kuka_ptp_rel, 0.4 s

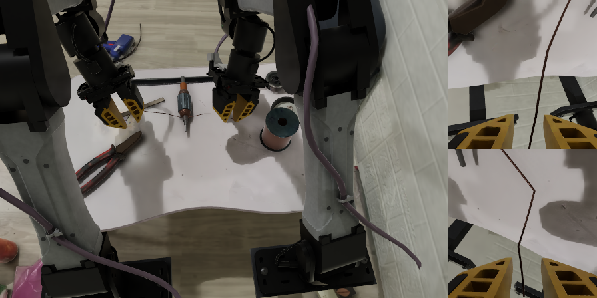R joints 11 133 98 -85 -18 -9, 305 -63 85, -52 23 -82, 16 -92 -35, 21. L joints 2 127 95 -92 19 -4, 290 134 124, -52 -34 -79, 27 -94 22, 21. Camera -28 9 646, 42 -8 -91, -10 -99 4

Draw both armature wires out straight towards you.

R: PTP_REL {A1 -0.01, A2 -0.11, A3 -0.23, A4 0.11, A5 0.31, A6 -0.08}
R: GRIP(18.6)
L: PTP_REL {A1 -0.05, A2 0.08, A3 0.06, A4 -0.06, A5 0.12, A6 0.07}
L: GRIP(18.9)
